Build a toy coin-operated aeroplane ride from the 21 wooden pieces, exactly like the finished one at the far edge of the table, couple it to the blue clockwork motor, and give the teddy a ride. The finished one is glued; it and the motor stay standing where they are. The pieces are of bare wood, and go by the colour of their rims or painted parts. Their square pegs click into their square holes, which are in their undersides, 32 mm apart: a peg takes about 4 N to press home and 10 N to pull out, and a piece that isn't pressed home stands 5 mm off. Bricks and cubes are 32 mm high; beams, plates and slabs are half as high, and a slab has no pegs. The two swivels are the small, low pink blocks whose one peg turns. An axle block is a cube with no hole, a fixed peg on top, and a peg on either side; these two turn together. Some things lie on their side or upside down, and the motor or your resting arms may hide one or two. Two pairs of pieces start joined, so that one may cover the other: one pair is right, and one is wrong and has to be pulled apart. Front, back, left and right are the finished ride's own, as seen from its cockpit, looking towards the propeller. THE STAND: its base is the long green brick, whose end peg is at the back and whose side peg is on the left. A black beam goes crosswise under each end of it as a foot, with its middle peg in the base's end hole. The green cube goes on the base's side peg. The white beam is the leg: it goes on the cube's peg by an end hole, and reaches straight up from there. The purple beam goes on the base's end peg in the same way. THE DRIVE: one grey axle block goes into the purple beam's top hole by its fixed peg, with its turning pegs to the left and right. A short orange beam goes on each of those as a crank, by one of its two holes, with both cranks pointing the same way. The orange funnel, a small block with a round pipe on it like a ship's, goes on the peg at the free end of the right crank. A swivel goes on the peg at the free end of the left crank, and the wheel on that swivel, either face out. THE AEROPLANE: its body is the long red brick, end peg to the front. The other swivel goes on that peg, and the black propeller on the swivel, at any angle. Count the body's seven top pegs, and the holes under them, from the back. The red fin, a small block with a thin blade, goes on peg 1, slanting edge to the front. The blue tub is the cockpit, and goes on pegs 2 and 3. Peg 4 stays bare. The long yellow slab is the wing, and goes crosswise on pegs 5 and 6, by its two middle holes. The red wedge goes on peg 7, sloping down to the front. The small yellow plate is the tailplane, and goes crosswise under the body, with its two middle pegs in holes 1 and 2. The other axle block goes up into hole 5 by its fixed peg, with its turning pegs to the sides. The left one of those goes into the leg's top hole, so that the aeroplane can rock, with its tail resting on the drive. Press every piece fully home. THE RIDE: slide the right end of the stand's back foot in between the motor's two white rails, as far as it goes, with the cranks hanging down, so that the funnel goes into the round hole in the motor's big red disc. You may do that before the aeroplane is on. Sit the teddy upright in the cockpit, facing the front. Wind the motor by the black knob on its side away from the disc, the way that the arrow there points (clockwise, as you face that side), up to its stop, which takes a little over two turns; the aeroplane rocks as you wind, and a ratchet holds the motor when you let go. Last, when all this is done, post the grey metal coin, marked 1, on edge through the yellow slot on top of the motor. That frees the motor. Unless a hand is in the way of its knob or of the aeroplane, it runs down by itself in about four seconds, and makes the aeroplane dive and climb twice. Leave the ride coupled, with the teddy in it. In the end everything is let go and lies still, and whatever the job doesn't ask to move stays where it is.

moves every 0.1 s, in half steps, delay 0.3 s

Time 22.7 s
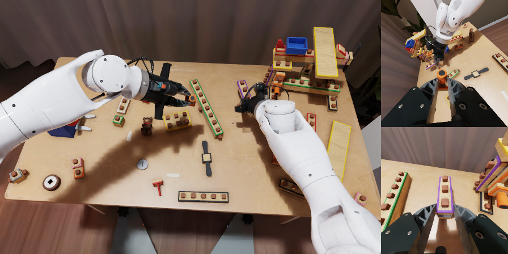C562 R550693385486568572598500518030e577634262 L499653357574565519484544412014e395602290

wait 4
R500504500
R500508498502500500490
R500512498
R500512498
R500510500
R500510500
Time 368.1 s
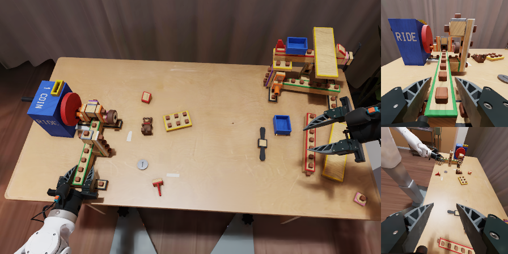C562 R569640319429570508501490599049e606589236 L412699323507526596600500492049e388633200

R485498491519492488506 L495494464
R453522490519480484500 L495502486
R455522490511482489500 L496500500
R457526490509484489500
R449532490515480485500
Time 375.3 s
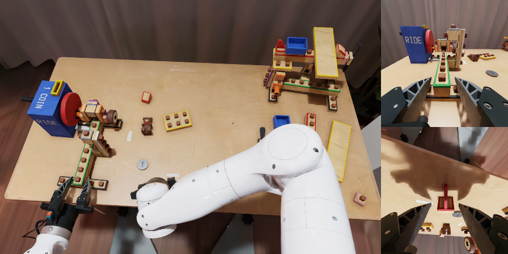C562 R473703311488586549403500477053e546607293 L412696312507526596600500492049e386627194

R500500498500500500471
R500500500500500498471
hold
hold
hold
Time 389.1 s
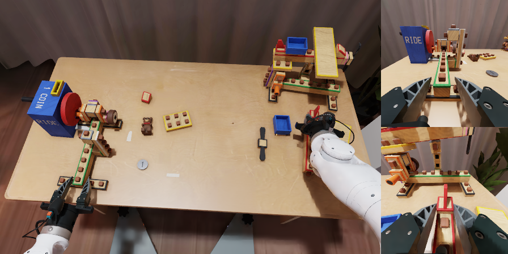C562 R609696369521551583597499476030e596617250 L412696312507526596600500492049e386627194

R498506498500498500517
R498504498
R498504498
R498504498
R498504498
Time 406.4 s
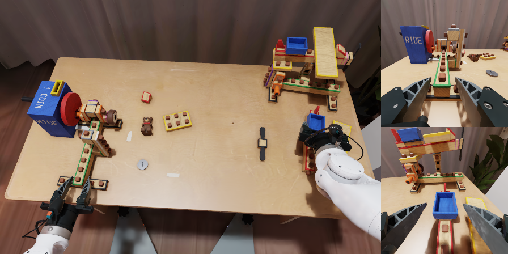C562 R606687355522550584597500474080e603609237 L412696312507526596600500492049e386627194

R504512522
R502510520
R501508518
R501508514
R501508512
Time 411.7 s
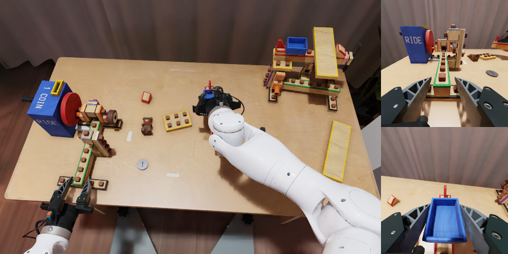C562 R514678382490551586599499513051e574629270 L412696312507526596600500492049e386627194

R445492511500494502490
R445492511500494500490
R443494513500494500490
R435492511502492500490
R449492510502494500490
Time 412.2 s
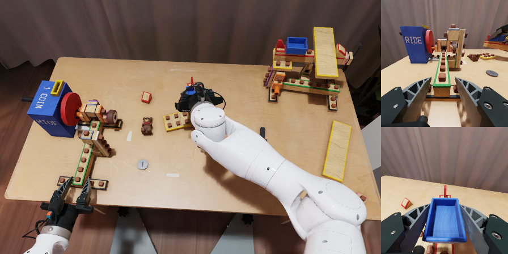C562 R501678384485551585599500517051e566631274 L412696312507526596600500492049e386627194

R470496506
R476496504500498500490
R476496506
R474494506500496500490
R478496504
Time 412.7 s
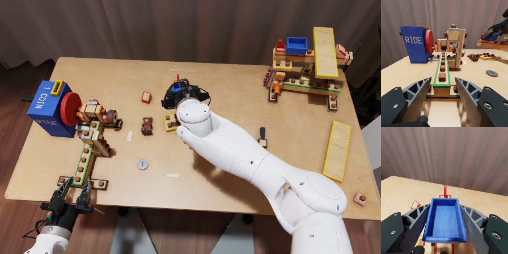C562 R490677386482550584598500521051e558631278 L412696312507526596600500492049e386627194

R484498503e486508499
R484498503e486508499
R484500501500498502490
R484498501
R490498503
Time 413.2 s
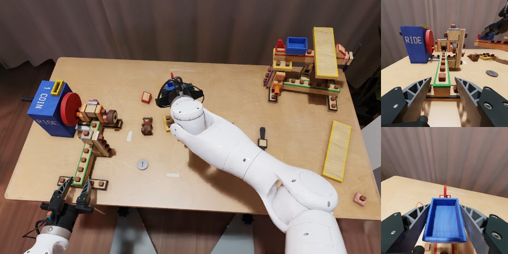C562 R485676387480550584597499523051e555631279 L412696312507526596600500492049e386627194

R494498502
hold
hold
hold
hold
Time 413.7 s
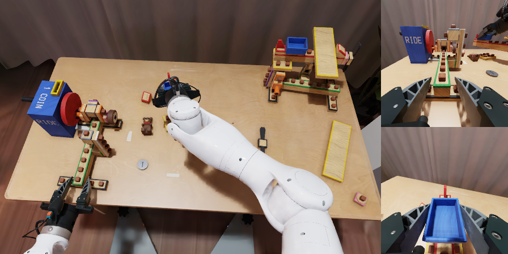C562 R482676387479551584597500524051e553632279 L412696312507526596600500492049e386627194

R505504486
R507508467
R512516457
R514518457
R515518459498500498490
R512518457
R512518457
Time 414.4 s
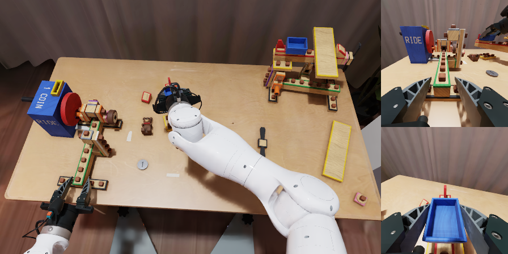C562 R483677382479550584597500524051e557633277 L412696312507526596600500492049e386627194

R513518461
R510512473
R508510477
R508508479
R508510479
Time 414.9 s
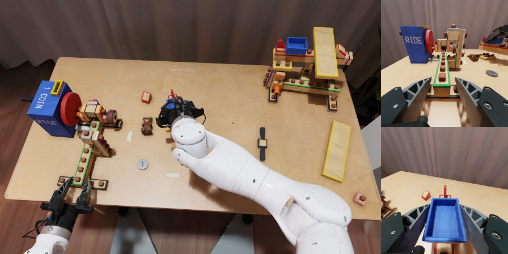C562 R485681372479551584597500525051e562636272 L412696312507526596600500492049e386627194

R507508483
R505506488
R505510490
R505514492e501512488
R505518492
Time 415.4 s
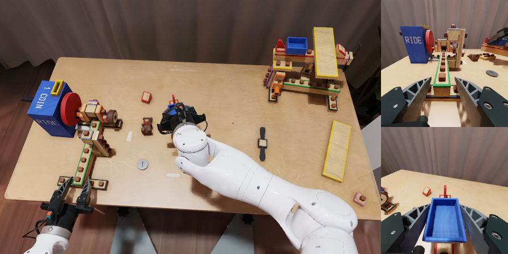C562 R486682368479551584597500525051e565637269 L412696312507526596600500492049e386627194

R503514494
R502506498
hold
hold
R500504500500498498490
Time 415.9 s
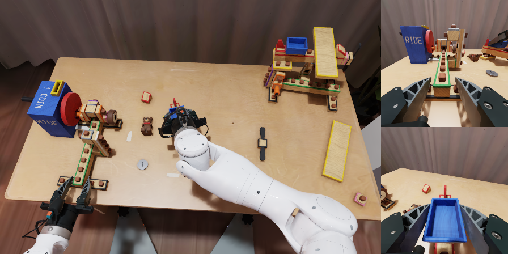C562 R487684366479551584597500524051e565638268 L412696312507526596600500492049e386627194

R500508500
R502510500
R500510500
R500510498
R498512496
R498510496
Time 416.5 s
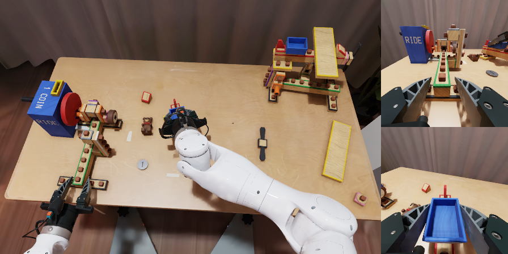C562 R488685367479551583597499525051e565638268 L412696312507526596600500492049e386627194

R500510496
R500510496
R500510496
R500510496
R500510494
R500508494
R500508494
R500508496
R500508496
R500508496
R500508496
R500508496
R500498496
R500488496
R502488498
R502486504
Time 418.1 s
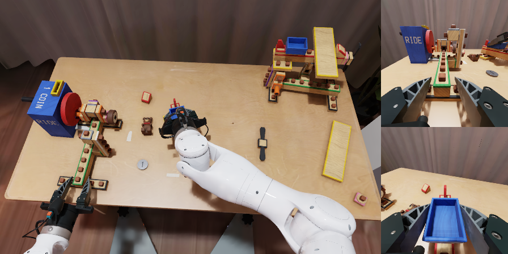C562 R487686367479550584597499525051e565638268 L412696312507526596600500492049e386627194

R502486506
R500486506
R501488508
R501488508
R500488506
R500492504
R500496502
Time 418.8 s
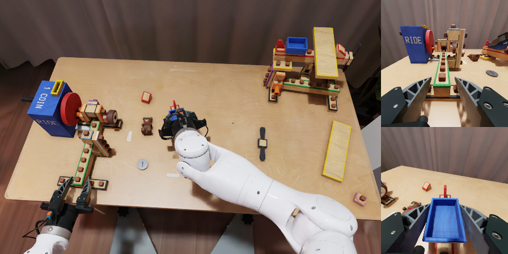C562 R487686366479552583597499526051e565638268 L412696312507526596600500492049e386627194

hold
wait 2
R500500500498502500490
R500502500496502500490
hold
hold
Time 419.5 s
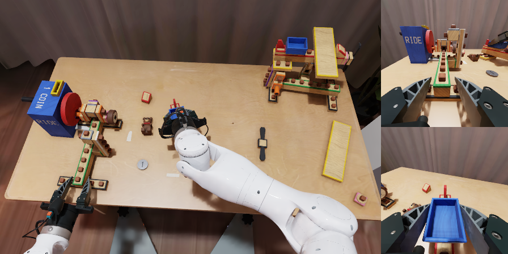C562 R487685366479551583597499525051e565638268 L412696312507526596600500492049e386627194

R500506500
R500510500
R500512500
R498512498
R498510496
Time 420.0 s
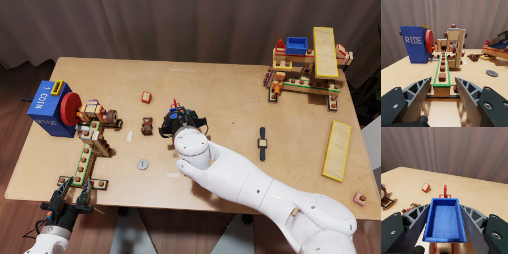C562 R488685367480552583597499525051e565638268 L412696312507526596600500492049e386627194

R500510496
R500510496
R500508494
R500508494
R500510494
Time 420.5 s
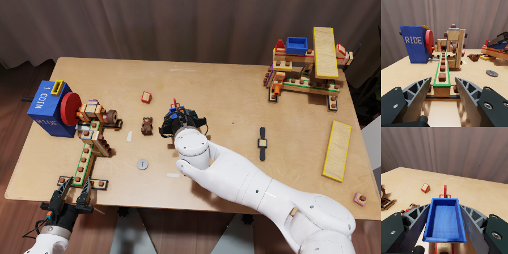C562 R487686367479552583597499524051e564638268 L412696312507526596600500492049e386627194

R500508496
R500508496
R500508496
R502508496
R502506496
R500506496
R500506496
R500506496
R502506498
R502506498
R500506496
R500506496
R500496498
R502488498
R502490500
R506494505
R505494508
R505494510
R503494510
R501494508
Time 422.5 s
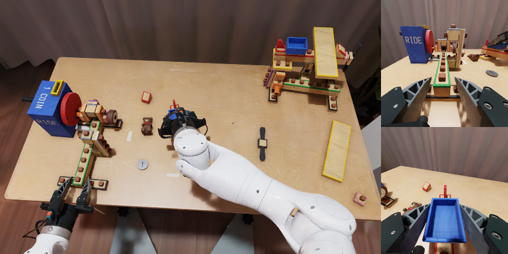C562 R487686366479553582597500525051e565638268 L412696312507526596600500492049e386627194

R500496506
R498492504
R496486504
R496488502
R498488502
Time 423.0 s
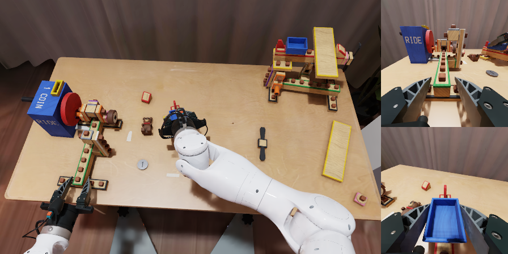C562 R487687366480554582597499525051e564638268 L412696312507526596600500492049e386627194

R500488502
R502488504
R504488506
R505490508
R505490510
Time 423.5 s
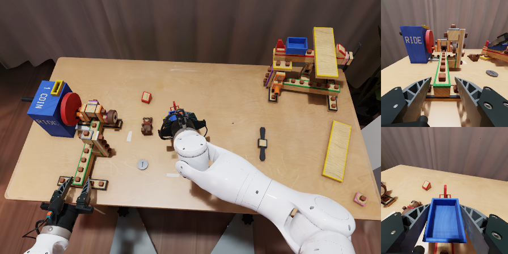C562 R487687365479554582597499525051e564639268 L412696312507526596600500492049e386627194

R505490510
R505490512
R503490512
R503490512
R501492510
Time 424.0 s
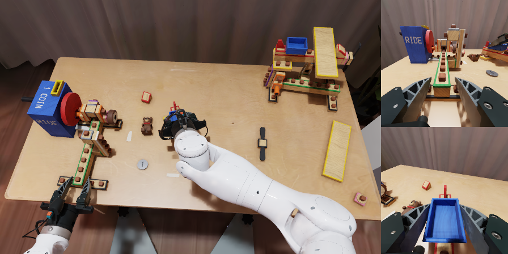C562 R487687365479554582597500525051e565639267 L412696312507526596600500492049e386627194

R501494508
R501494508
R502494506
R502494506
R500494506
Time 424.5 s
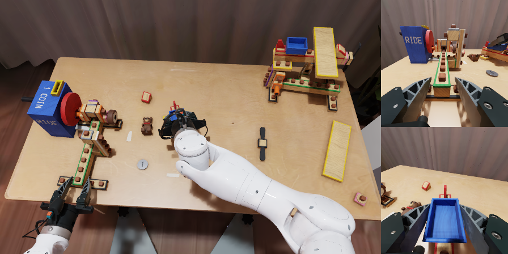C562 R487687366479553582597500525051e564639268 L412696312507526596600500492049e386627194

R502494506
R502494504
R500494504
R500494504
R500496504
R500496502
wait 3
R500502502
R500506502498500500490
R500508500
R500510498
R500514498
R500516498
R500518496
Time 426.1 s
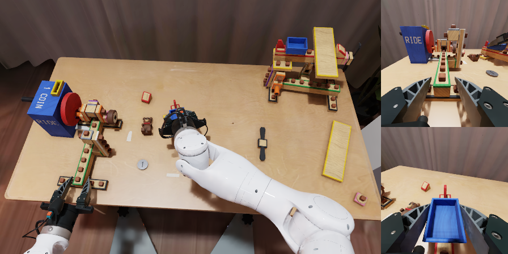C562 R487687367480553583597499524051e564639268 L412696312507526596600500492049e386627194

R500520494
R501518492
R501516492
R501506492
R501498492
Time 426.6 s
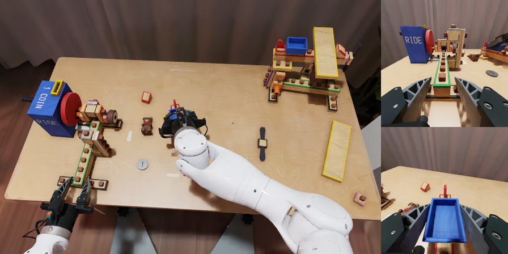C562 R487688368479552583597500524051e563639268 L412696312507526596600500492049e386627194

R500494494
R500490496
R500494498
hold
hold
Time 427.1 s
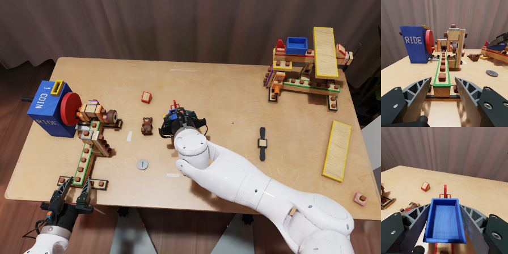C562 R487687367480553582597499525051e564638268 L412696312507526596600500492049e386627194

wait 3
R500500502494500499490
R498504504490500497490
R498506504492500497490
R498508502
R500512500
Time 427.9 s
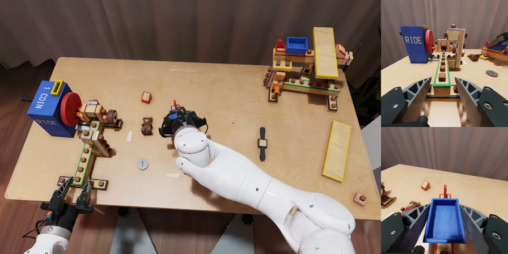C562 R487687367480556580597499525051e564638268 L412696312507526596600500492049e386627194

R500514500496500498490
R500516498
R500518498494500499490
R500520496494500499490
R502520496
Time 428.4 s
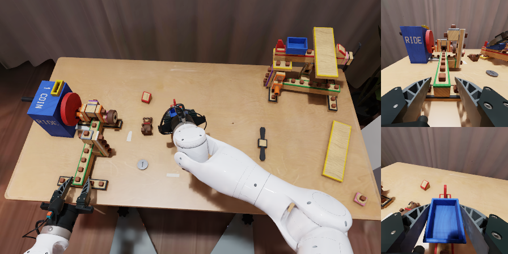C562 R487687368481558579597499525051e562637270 L412696312507526596600500492049e386627194

R502518496494500499490
R500516496492500499490
R501516494498500498490
R503516490504500500490
R503510488504500502490
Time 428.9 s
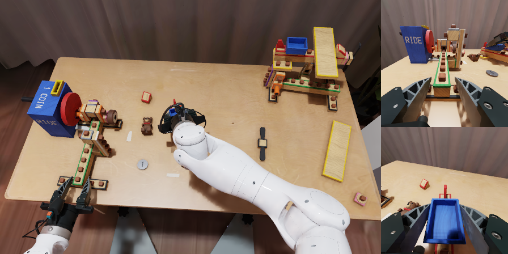C562 R487688369481560578597499524051e562637270 L412696312507526596600500492049e386627194

R503504488502500500490
R501502490502500500490
R501498492
R500492496
R500486498
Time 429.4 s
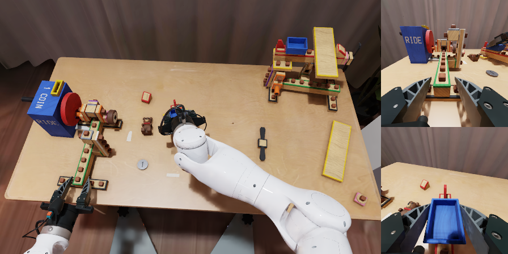C562 R487688368481558579597499524051e562638270 L412696312507526596600500492049e386627194

R500488500
R500494502
hold
hold
R500474496502500500490
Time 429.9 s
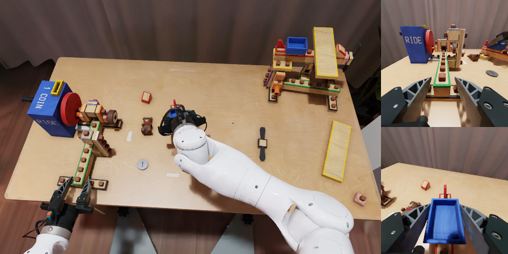C562 R487687367480557580597499524051e564638269 L412696312507526596600500492049e386627194

R498450494504500502490
R493462489508498503490
R493492485508498501490
R494512480506500501490
R493512483506500501490
R495510482
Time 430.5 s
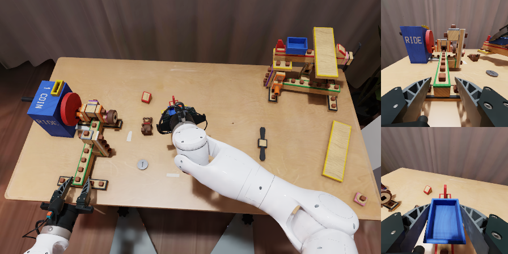C562 R486680365480554582597499525051e565637268 L412696312507526596600500492049e386627194

R495510482504500502490
R495508484506500501490
R495510486
R497506492
hold
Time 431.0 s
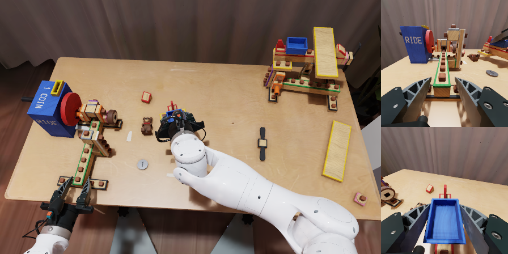C562 R485682361479549585597499524051e566639266 L412696312507526596600500492049e386627194

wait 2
R498508498
R498514498498498500490
R498518498
R498518498496500498490
R498514498
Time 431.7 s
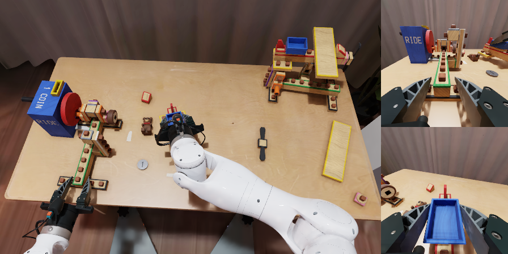C562 R485683361479549585597499525051e566640265 L412696312507526596600500492049e386627194

R496512498
R498514498
R498510498
R496504498
hold
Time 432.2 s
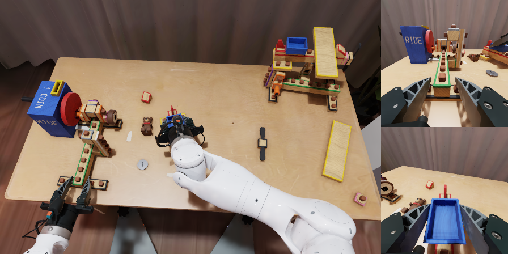C562 R485687361480551584597499525051e565640265 L412696312507526596600500492049e386627194

hold
R498502500500498500519
R498502500500498500519
R500500500500500500517
hold
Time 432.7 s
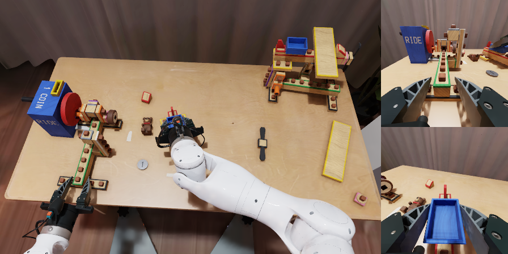C562 R485688360479551584597499525052e565640265 L412696312507526596600500492049e386627194

hold
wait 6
R506486475
R512470451
R517444462498498502509
R521424488498500502509
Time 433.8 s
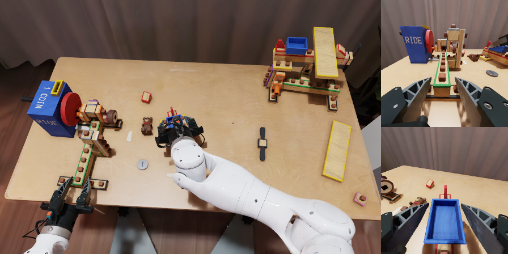C562 R485686359479550584597499525069e566640265 L412696312507526596600500492049e386627194

R544432518496500496505
R557458529487498493500
R563472533487500493500e524478502
R562490527485500493500e522482496
R566514519481500494500
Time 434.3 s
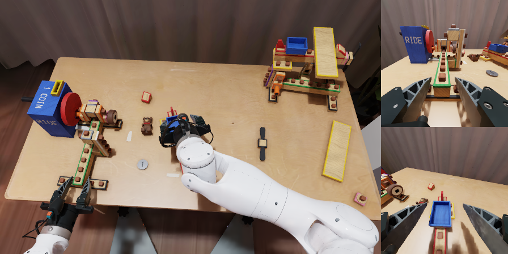C562 R493675356479557579596499527078e574635263 L412696312507526596600500492049e386627194

R576522520481500492500
R553512516487500493500
R553512516487500493500
R559518513481498494500
R578520520479500492500
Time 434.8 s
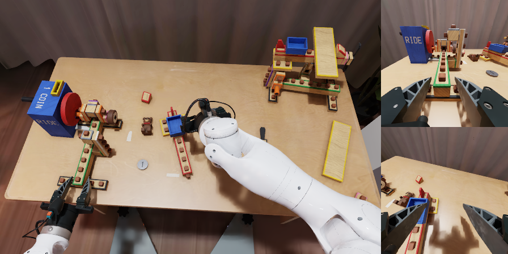C562 R506676360482568571596497528078e579630264 L412696312507526596600500492049e386627194

R553510516487500493500
R551510516487500493500
R557520513481498494500
R574522518479500492500
R553512514485500493500e508460521
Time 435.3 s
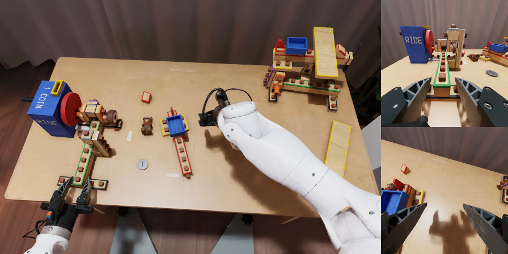C562 R520681363485579559595495530078e582625265 L412696312507526596600500492049e386627194

R551510514487502493500e508454523
R563514513483500491500
R580518515481500490500
R553512512487500493500
R549510506490504495500
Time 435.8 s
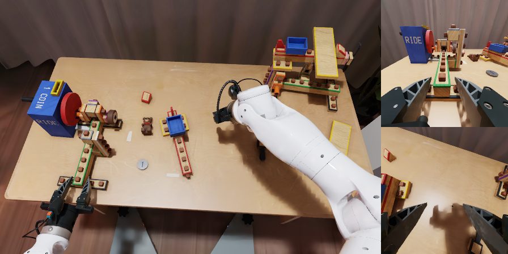C562 R533686365489589545595495532078e583618270 L412696312507526596600500492049e386627194

R558514501486504495500e499462518
R574516502485506493500e498454522
R557504507491504493500
R550504500494506497500
R559510491490508497500
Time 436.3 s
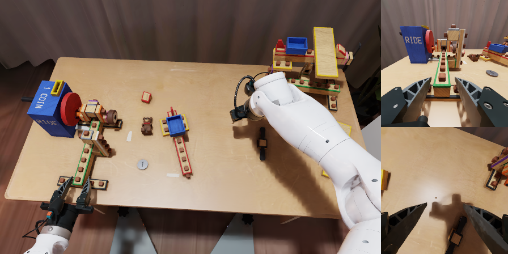C562 R548691365494595532595495531078e582612274 L412696312507526596600500492049e386627194

R577512488488510497500e504476504
R554506494494508497500e502472506
R555502489498510496500
R563502481496514498500
R576506476494516499500
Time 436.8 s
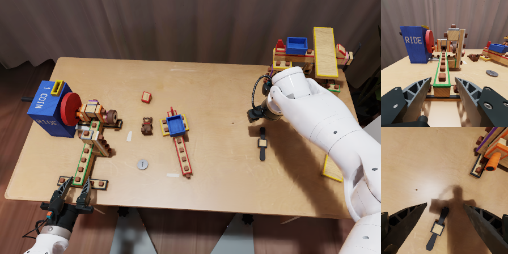C562 R564694364499597524597495525078e583606275 L412696312507526596600500492049e386627194

R551506484496512500500
R548504476500514500500e521480484
R555502467500518502500e530476475
R577498464500520498500
R552498478502514500500
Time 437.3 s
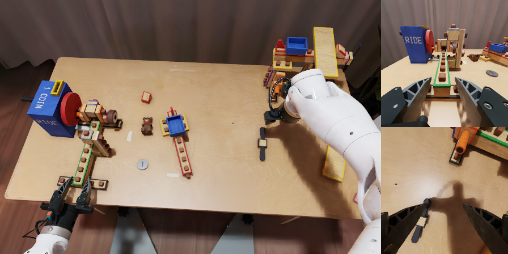C562 R576695360501598521599496514078e587604272 L412696312507526596600500492049e386627194

R544500474502514502500
R551500466502518502500
R567500458502522502500e529482461
R546500470502514502500e518480476
R550498472502514498500
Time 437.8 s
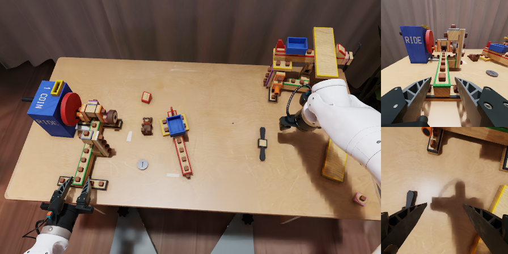C562 R589695353504597522600496501078e592601266 L412696312507526596600500492049e386627194

R554496469502520502500
R569498460502522502500
R548500472502514500500
R544500470502516502500
R546500470502518504500
